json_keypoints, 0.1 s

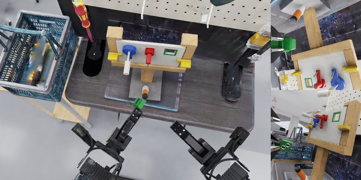R 369 -46 199, 54 84 6, 22 -7 -97, 46. L 390 76 167, 93 -36 -11, 2 -25 97, 14. Camera 231 46 857, 32 7 -94, 21 -98 0
{"right": {"points": [303.7, -147.1, 192.7, 361.6, -43.9, 231.4, 375.7, -48.8, 167.3]}, "left": {"points": [278.7, 119.1, 180.5, 390.4, 72.2, 183.4, 389.6, 80.6, 150.3]}}

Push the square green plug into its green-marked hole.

{"right": {"points": [303.7, -146.9, 192.7, 361.4, -43.7, 232.0, 375.8, -48.7, 167.0]}, "left": {"points": [272.6, 108.2, 177.6, 380.1, 54.7, 187.5, 381.5, 57.6, 167.7]}}
